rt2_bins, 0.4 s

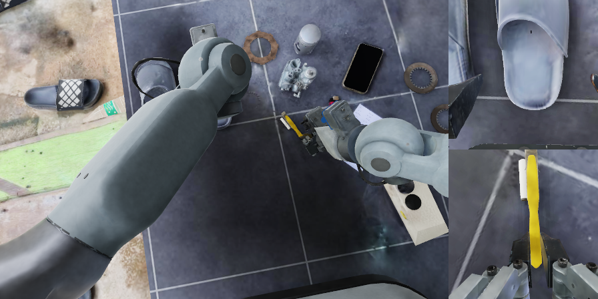R 411 -97 21, 27 13 -95, 43 -90 0, 11. L 548 129 102, 26 1 -97, 3 -100 0, 99. Camera 323 139 714, 14 -2 -99, -19 -98 -1

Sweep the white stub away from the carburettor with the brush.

0 101 176 127 129 128 146 255 128 128 128 128 128 128 3
